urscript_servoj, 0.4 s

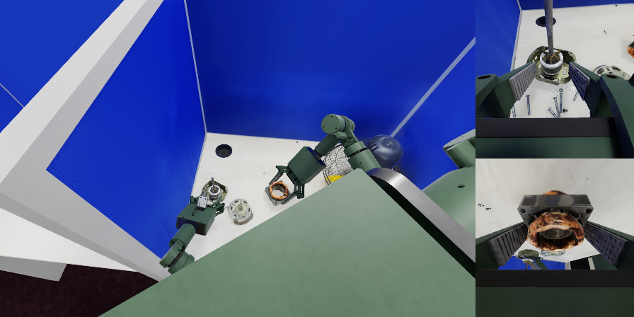R joints 106 -84 97 85 40 -102 -87, 370 -363 32, 3 57 -82, -100 5 0, 82. L joints -82 -117 148 -63 46 37 -33, 476 -138 44, 56 -53 -64, -68 -73 0, 56. Torso joints 270. Base. Head -30 55. Camera 106 -34 828, 50 -29 -82, -49 -87 1
servoj([1.8509, -1.4636, 1.6856, 1.4904, 0.6995, -1.7860, -1.5104]) # right
rq_move(9) # right
servoj([-1.4325, -2.0447, 2.5770, -1.0964, 0.8010, 0.6389, -0.5721]) # left
rq_move(89) # left
set_torso([0.270])
set_base([0.000, 0.000, 0.0000])
set_head([-0.5209, 0.9595])

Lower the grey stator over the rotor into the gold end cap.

servoj([1.8537, -1.4651, 1.6833, 1.5036, 0.6989, -1.7992, -1.4967]) # right
rq_move(57) # right
servoj([-1.4323, -2.0453, 2.5761, -1.0961, 0.7966, 0.6445, -0.5709]) # left
rq_move(86) # left
set_base([0.000, 0.000, -0.0004])
set_head([-0.5207, 0.9582])
